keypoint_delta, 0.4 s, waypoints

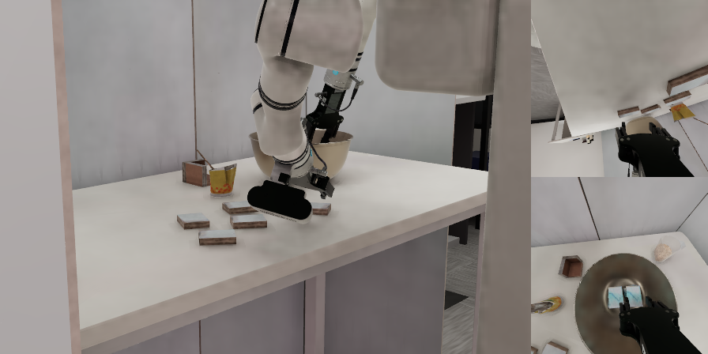R 109 244 1524, -26 91 31, 77 0 64, 46. L 70 276 1228, 17 49 86, -92 -22 31, 61. Camera 326, 0 21 98, 100 0 0

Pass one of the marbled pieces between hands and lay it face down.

R500500500503500503497500497 L482474492512377522454481536
